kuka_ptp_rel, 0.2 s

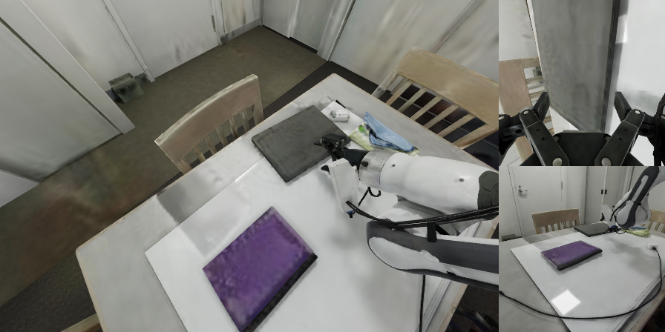R joints -14 48 0 -114 -5 207 89, 720 -160 66, 69 -13 -71, -70 9 -71, 88. Camera 655 194 544, 34 -29 -89, -65 -76 0

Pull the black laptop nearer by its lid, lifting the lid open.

PTP_REL {A1 -0.10, A2 0.06, A3 0.18, A4 -0.06, A5 0.49, A6 0.29, A7 -0.60}
GRIP(88.2)
